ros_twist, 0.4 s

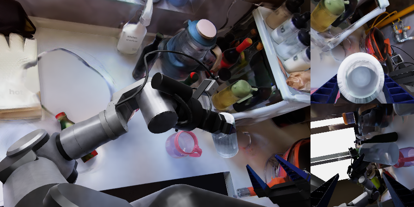R 230 -223 260, 67 73 -9, -16 3 -99, 96. L 320 -124 212, 23 -92 -32, -41 -40 82, 74. Camera 63 243 709, 44 -25 -86, 19 -91 36

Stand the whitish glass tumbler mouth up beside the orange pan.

right_twist: {linear: {x: -0.018, y: -0.138, z: 0.002}, angular: {x: 0.01, y: 0.00, z: -0.24}}
right_gripper: {position: 0.096}
left_twist: {linear: {x: -0.047, y: -0.153, z: -0.104}, angular: {x: 0.85, y: -1.13, z: -0.88}}
left_gripper: {position: 0.033}
